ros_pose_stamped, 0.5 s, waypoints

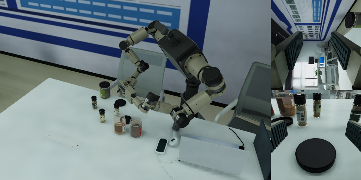R 437 -99 78, 72 67 -16, 68 -73 0, 75. L 498 93 298, 14 -99 0, 0 0 -100, 40. Camera 927 1531 1276, -29 -77 -56, -94 35 0
right_pose: {position: {x: 0.4369, y: -0.0992, z: 0.0785}, orientation: {x: -0.708, y: -0.278, z: -0.604, w: 0.238}}
right_gripper: {position: 0.0748}
left_pose: {position: {x: 0.4982, y: 0.0929, z: 0.2981}, orientation: {x: -0.049, y: 0.705, z: -0.706, w: 0.050}}
left_gripper: {position: 0.0396}

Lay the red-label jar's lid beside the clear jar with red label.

right_pose: {position: {x: 0.4115, y: -0.1205, z: 0.0531}, orientation: {x: -0.715, y: -0.270, z: -0.603, w: 0.228}}
right_gripper: {position: 0.0755}
left_pose: {position: {x: 0.4981, y: 0.0930, z: 0.2980}, orientation: {x: -0.049, y: 0.705, z: -0.706, w: 0.050}}
left_gripper: {position: 0.0399}
